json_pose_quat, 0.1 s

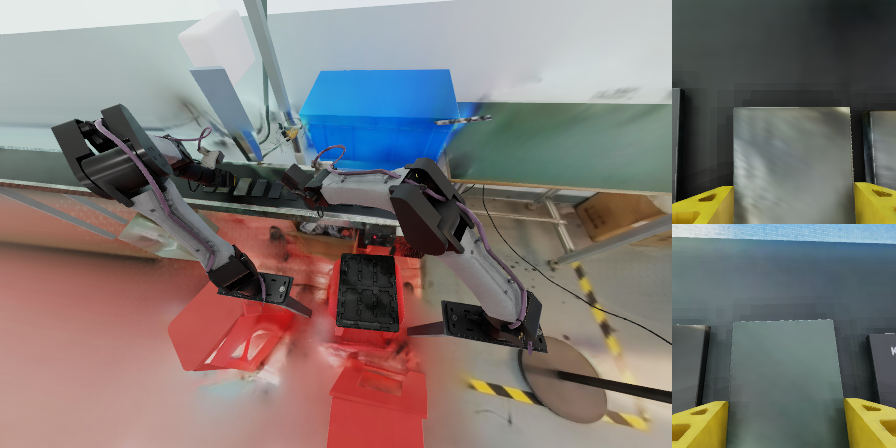R 347 155 33, 75 2 -67, 5 -100 3, 47. L 355 569 29, 51 1 -86, 6 -100 3, 48. Camera -81 11 546, 49 16 -86, 17 -98 -8
{"right": {"position": [0.347, 0.155, 0.033], "rotation": [0.003, 0.912, 0.027, 0.409], "gripper": 0.047}, "left": {"position": [0.355, 0.569, 0.029], "rotation": [0.005, 0.963, 0.032, 0.267], "gripper": 0.048}}

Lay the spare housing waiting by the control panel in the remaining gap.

{"right": {"position": [0.349, 0.151, 0.038], "rotation": [0.006, 0.903, 0.014, 0.429], "gripper": 0.037}, "left": {"position": [0.363, 0.572, 0.034], "rotation": [0.001, 0.957, 0.022, 0.289], "gripper": 0.037}}
